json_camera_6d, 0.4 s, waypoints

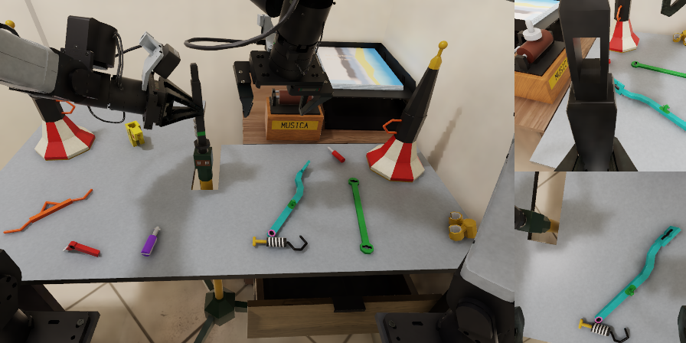R 29 -107 522, -17 52 84, 97 -7 24, 98. L -116 -119 574, 89 9 45, 30 63 -71, 16. Camera 465, 3 -75 -66
{"right": {"position": [0.029, -0.107, 0.522], "rotation": [-0.184, -0.850, 0.493, 0.968, -0.069, 0.242], "gripper": 0.098}, "left": {"position": [-0.116, -0.119, 0.574], "rotation": [0.348, -0.768, -0.538, 0.297, 0.635, -0.713], "gripper": 0.016}}

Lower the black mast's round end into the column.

{"right": {"position": [0.029, -0.107, 0.522], "rotation": [-0.184, -0.850, 0.493, 0.968, -0.068, 0.243], "gripper": 0.098}, "left": {"position": [-0.120, -0.104, 0.589], "rotation": [0.359, -0.774, -0.522, 0.306, 0.626, -0.718], "gripper": 0.000}}
